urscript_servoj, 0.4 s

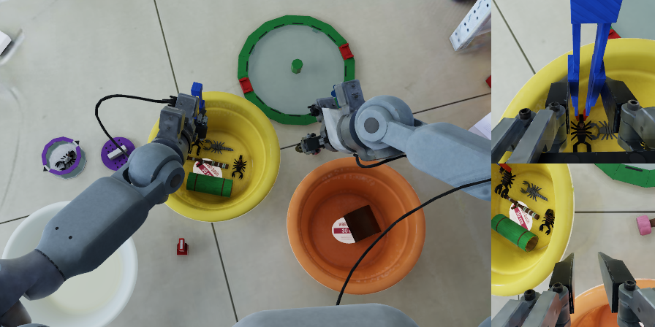R joints -8 45 -58 91 114 -38 27, 443 -90 173, 12 37 -92, 26 -91 -33, 23. L joints 34 -50 34 -87 -67 23 -25, 553 131 147, 63 -23 -74, -31 -95 3, 25. Camera 112 53 1433, 23 -1 -97, -6 -100 0
servoj([-0.1465, 0.7896, -1.0114, 1.5840, 1.9920, -0.6600, 0.4749]) # right
rq_move(198) # right
servoj([0.5962, -0.8692, 0.5924, -1.5125, -1.1636, 0.3976, -0.4449]) # left
rq_move(193) # left

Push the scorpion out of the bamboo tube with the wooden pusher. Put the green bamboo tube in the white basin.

servoj([-0.1254, 0.7635, -0.9686, 1.3872, 2.4749, -0.5270, 0.7325]) # right
rq_move(195) # right
rq_move(225) # left
